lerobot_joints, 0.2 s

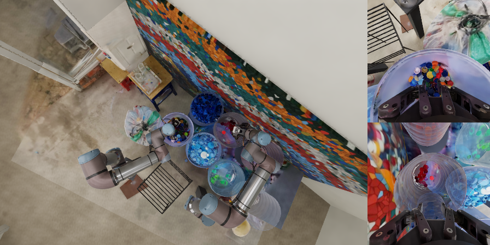R joints 82 -67 67 -93 -70 -79, 699 -259 325, 10 34 -93, -95 32 1, 56. L joints 51 -84 105 -109 -91 4, 472 168 198, -3 -1 -100, 67 74 -3, 35. Camera 476 56 1569, 8 4 -100, 43 -90 0
{"right_j1.pos": 81.7, "right_j2.pos": -66.8, "right_j3.pos": 66.8, "right_j4.pos": -93.1, "right_j5.pos": -69.8, "right_j6.pos": -78.6, "right_grip.pos": 64, "left_j1.pos": 51.1, "left_j2.pos": -84.1, "left_j3.pos": 104.6, "left_j4.pos": -109.0, "left_j5.pos": -91.4, "left_j6.pos": 4.3, "left_grip.pos": 40}

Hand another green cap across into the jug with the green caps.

{"right_j1.pos": 78.7, "right_j2.pos": -69.4, "right_j3.pos": 71.5, "right_j4.pos": -95.1, "right_j5.pos": -59.6, "right_j6.pos": -82.8, "right_grip.pos": 63, "left_j1.pos": 48.3, "left_j2.pos": -80.0, "left_j3.pos": 101.8, "left_j4.pos": -102.3, "left_j5.pos": -86.3, "left_j6.pos": 9.1, "left_grip.pos": 40}
